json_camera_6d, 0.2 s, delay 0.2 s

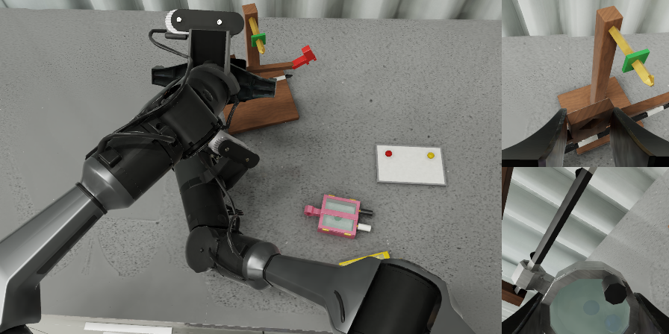R -105 -61 729, -29 -80 52, 55 31 78, 58. L -37 -133 644, 13 -40 91, 99 11 -10, 29. Camera 715, -4 -47 -88
{"right": {"position": [-0.105, -0.061, 0.729], "rotation": [0.786, -0.513, -0.346, 0.545, 0.310, 0.779], "gripper": 0.058}, "left": {"position": [-0.037, -0.133, 0.644], "rotation": [0.061, -0.910, -0.409, 0.989, 0.110, -0.097], "gripper": 0.029}}

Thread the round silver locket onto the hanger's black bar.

{"right": {"position": [-0.104, -0.061, 0.729], "rotation": [0.793, -0.506, -0.339, 0.538, 0.323, 0.778], "gripper": 0.073}, "left": {"position": [-0.036, -0.132, 0.644], "rotation": [0.053, -0.913, -0.405, 0.989, 0.104, -0.104], "gripper": 0.000}}
